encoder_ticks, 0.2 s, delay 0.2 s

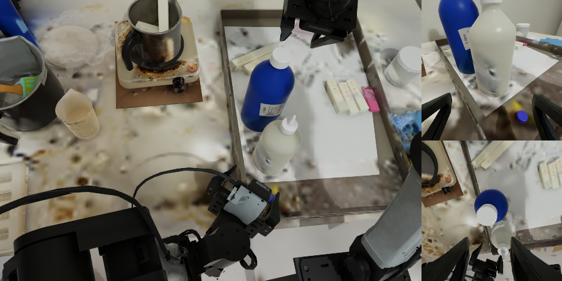R joints 15 107 117 -88 0 30, 369 -233 299, 20 4 -98, -30 -95 -10, 51. L joints -77 134 52 66 -38 -7, 192 -157 82, 74 -63 -21, -66 -75 -4, 97. Camera 6 -3 702, 42 -12 -90, -15 -99 6
2214,3266,3382,1042,2049,2394,51,1170,3571,2639,2802,1615,1967,97

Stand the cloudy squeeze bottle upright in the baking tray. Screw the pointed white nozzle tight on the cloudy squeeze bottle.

2214,3266,3382,1042,2049,2394,52,1149,3508,2603,2846,1570,1968,98
